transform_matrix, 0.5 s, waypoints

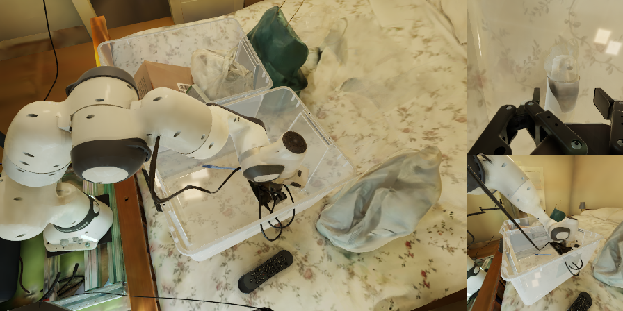R 610 -56 -46, -11 -1 -99, -19 98 1, 70. Camera 401 -362 908, 12 45 -89, 97 -26 0
matrix: -0.977 -0.185 -0.105 0.610 -0.186 0.983 -0.007 -0.056 0.105 0.013 -0.994 -0.046; gripper: 0.070

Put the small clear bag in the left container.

matrix: -0.973 -0.212 -0.091 0.618 -0.210 0.977 -0.023 -0.061 0.094 -0.004 -0.996 -0.055
